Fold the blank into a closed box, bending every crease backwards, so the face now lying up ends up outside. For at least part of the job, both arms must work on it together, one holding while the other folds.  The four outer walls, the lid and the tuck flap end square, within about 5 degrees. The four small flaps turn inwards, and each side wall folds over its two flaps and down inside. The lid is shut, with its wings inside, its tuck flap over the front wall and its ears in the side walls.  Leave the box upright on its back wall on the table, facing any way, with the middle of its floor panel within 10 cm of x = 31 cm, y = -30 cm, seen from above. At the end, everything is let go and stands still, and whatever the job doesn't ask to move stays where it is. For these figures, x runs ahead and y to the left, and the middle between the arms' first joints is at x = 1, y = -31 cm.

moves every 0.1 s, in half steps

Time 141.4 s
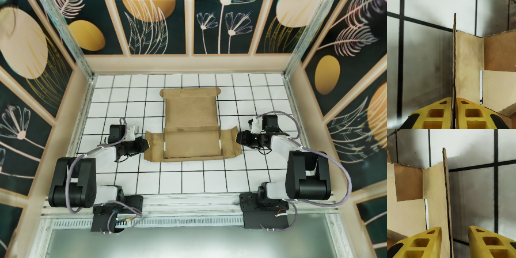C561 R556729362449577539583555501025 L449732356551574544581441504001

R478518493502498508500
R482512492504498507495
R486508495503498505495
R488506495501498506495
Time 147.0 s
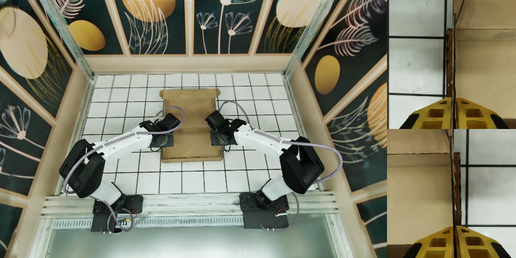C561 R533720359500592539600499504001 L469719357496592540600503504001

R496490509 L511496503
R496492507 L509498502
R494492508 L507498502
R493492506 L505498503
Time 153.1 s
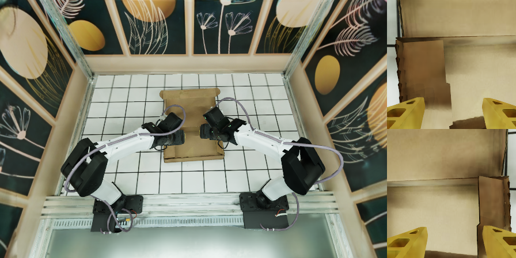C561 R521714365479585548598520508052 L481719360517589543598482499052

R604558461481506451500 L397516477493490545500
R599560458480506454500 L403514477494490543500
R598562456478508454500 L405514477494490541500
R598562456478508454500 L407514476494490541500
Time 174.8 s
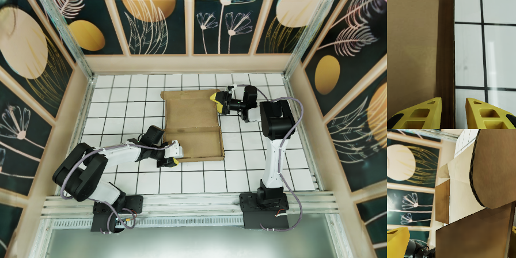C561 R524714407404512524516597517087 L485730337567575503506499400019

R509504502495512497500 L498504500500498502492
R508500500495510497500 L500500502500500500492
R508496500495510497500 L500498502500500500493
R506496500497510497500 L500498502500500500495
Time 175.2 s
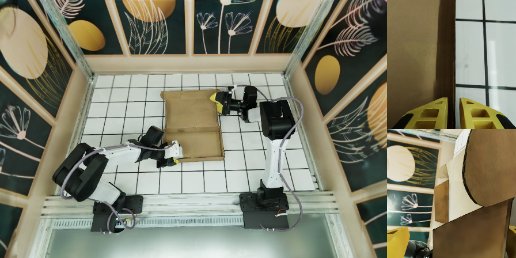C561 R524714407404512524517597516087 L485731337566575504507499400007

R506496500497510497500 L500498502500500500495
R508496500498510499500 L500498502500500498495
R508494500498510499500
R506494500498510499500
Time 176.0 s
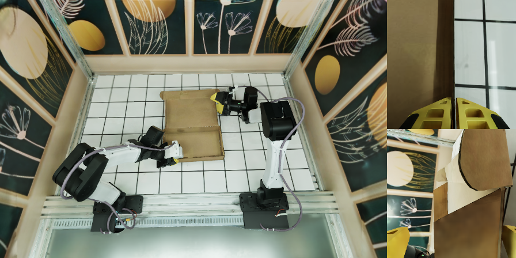C561 R525714407405514528518597514087 L485731337566575504507499400002

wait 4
R501496498504498499500
R500490494508498498500
R499478488519496495500
R499464482531494492500
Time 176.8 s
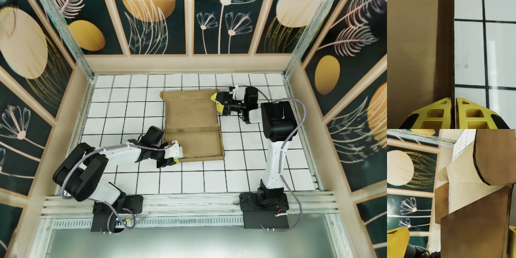C561 R525713406405514528519597517087 L485731337566575504507499400002

R498454478543492489500
R497454472550492487500
R496458468554492486500
R495464464554492484500
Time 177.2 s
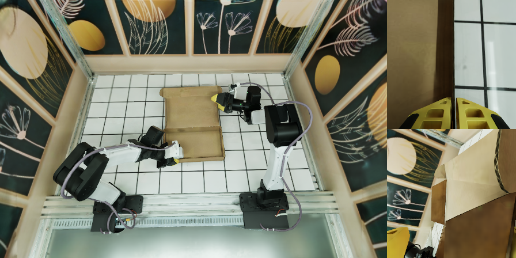C561 R525706402405513529523590537088 L486731337567574502506498400002

R494466462556490486495
R494466460558490485495
R493468458558490485495
R492470454558490485500
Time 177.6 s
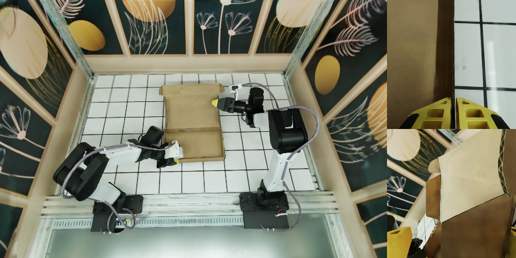C561 R526701396405512530528577558082 L486731337567574502505498400002

R492470453560490485500
R493472450562490486500
R493476450562490486500
R493480450562490486500
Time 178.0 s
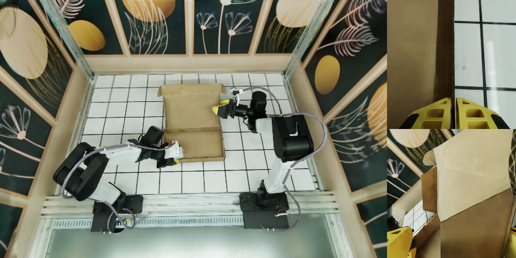C561 R526697389405511530530558576081 L486731337567574502505498400002

R495484450562490486495
R495486448562490484495
R494490446562490484500
R494492446561490487500
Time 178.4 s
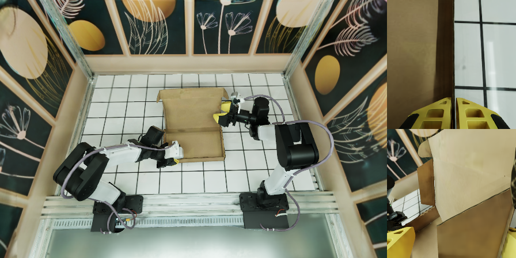C561 R527695381405509530531534589077 L486731337567574502505498400002

R494498446561490487500
R497502447561490487500
R495502450560490485500
R497502455556492486500
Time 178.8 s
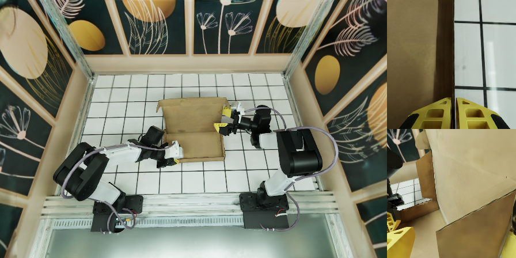C561 R527697372405508530530509595077 L486731337567574502505498400002

R495500464548492488500
R495502472541492490495
R496504476535494491495
R496506478531494492500
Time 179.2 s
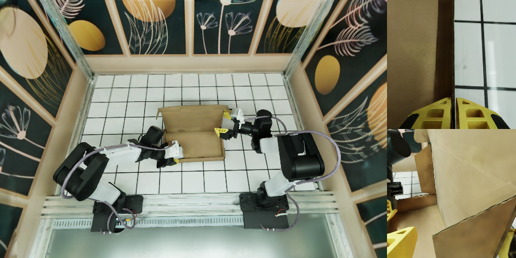C561 R528697368405508530529492595072 L486731337567575503506498400002

R496506478529494493500
R494502485523494494500
R494502485521494495500
R496502483521494495500
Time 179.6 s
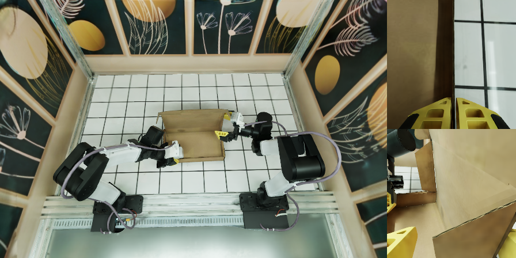C561 R528698366405508529528483594072 L486731337567575503506498400002

R496504485517494496500
R495502489514496497500
R494500493510496499500
R494500493508496498500
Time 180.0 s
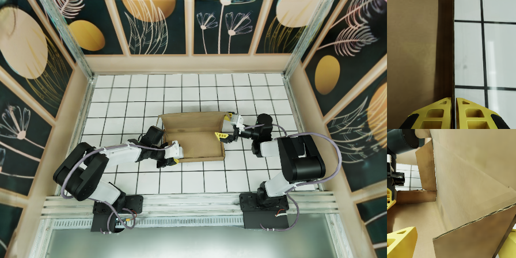C561 R528698365405507529527478594072 L486731337567575503506498400002

R495500495506496499500
R495502497
R495502497
R495502497
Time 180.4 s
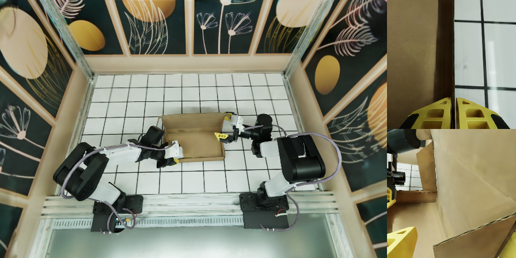C561 R527698365405507529526476593072 L486731337567575503506498400002

R498502499
hold
hold
hold
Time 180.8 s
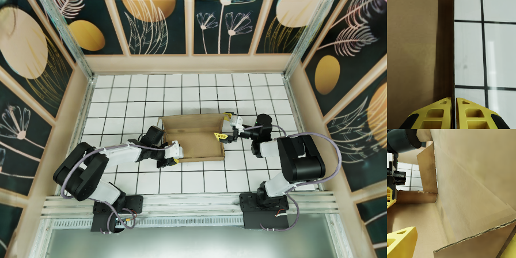C561 R527698364404507529526475593072 L486731337566575503506498400002

hold
hold
L500498500506496500524
L500498502513492501524
L491490498519486501514
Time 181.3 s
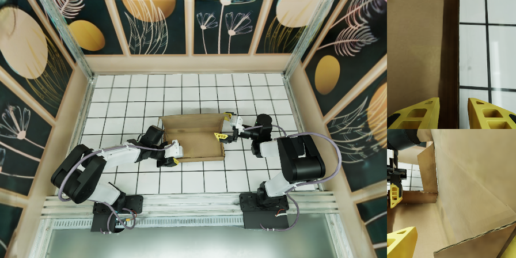C561 R527698364404507528526475593072 L486729338566574508508503400024

L482488492519482501500
L473486490519478503500
L472484495521478503500
L460488473511482503500
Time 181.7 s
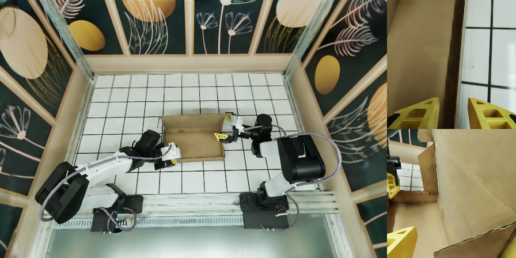C561 R527698364404507528525475593072 L483723337566572523517516403025

L448492451500484502500
L455506452493488504500
L449516439485492508500
L444524428480492511500
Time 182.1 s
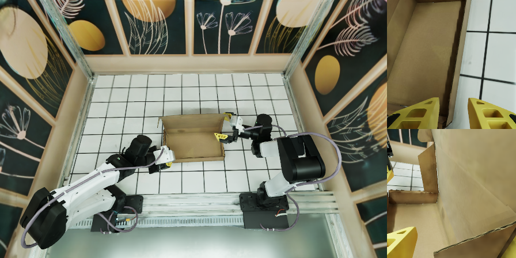C561 R527698364404507528525475593072 L477716332567568530523520405025

L450528434480494511500
L436530450482496511495
L419538465480498511495
L412538469482500511492
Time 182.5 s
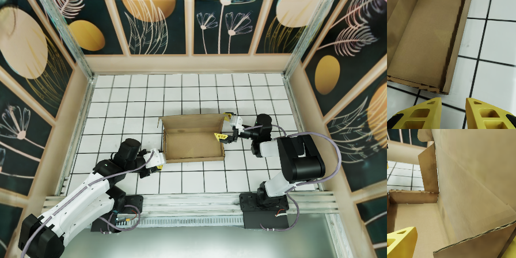C561 R527698364404507528525476594072 L466715330562570534530519406019

L417526459485510506492
L427518450484520502492
L438508452487522499494
L475492467479516489495
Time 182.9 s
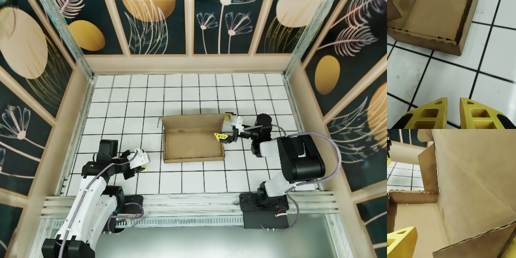C561 R527698364404507528525476594072 L450717329557574536535518408008

L510486481470508481495
R501502496504500499500 L528480495463496476495
R500504492508500498500 L525478510461482475500
R502510483517498496500 L523476517458472474500
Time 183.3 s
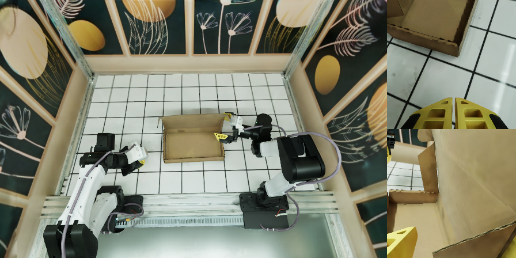C561 R527698364404507528525474593072 L451714330560575528539503408000

R503518472527498493500 L522478521454466475500
R507528461539498490500 L521478524454464475500
R507534453544498487500 L522476528454464475500
R507536455550496487500 L520474530454464475500
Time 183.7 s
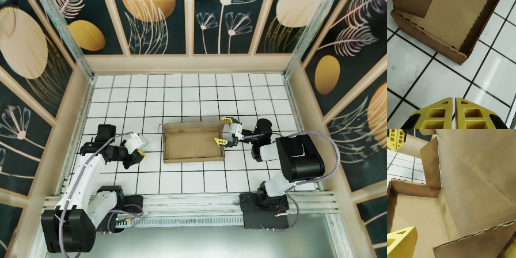C561 R528702360404508527522461589072 L451710336560576525555483418000

R506532457554496486500 L522476529454464475500
R507532461554496486500 L522476528454464475500
R507526463553496489500 L523476525454464475500
R505518470545498491500 L521478526454464473500
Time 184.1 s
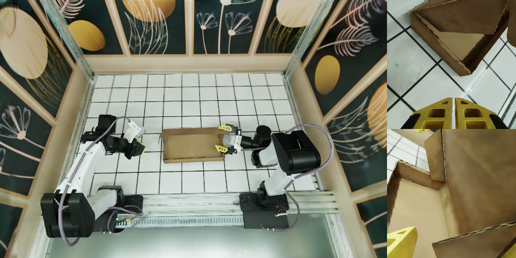C561 R528708355404509527517442580072 L452706342562575523567465435000

R504512474537498492500 L522480523452464473500
R503500481528498495500 L522482521450464474500
R502498485520500497500 L521480524450462474500
R502498485512500499500 L521480524450462474500
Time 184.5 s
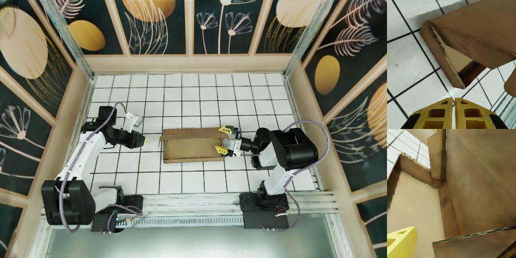C561 R528709354404508527515433573072 L453702349563574523575450456000

R502500485508500500500 L522482521448464474500
R502502485 L521484519450466476500
R502504485 L520488513453470477500
R503502489 L518492508459474477500
